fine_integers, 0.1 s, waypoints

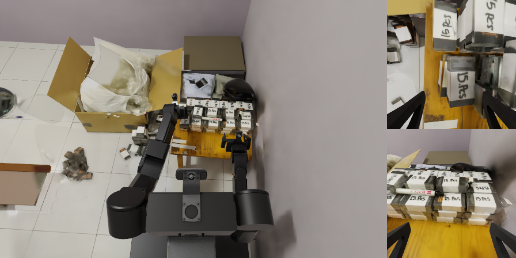R 442 -235 171, 94 -1 -34, -2 -100 0, 99. L 608 52 106, 36 -25 -90, -4 -97 26, 72. Camera -142 7 1247, 50 -2 -86, -1 -100 2
44183,-23483,17127,25623,-258,18073,9869,60782,5239,10608,28301,77,5329,7215

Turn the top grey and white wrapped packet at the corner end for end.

44183,-23483,17127,25623,-258,18073,9869,61754,4800,10339,28359,19,5203,7152
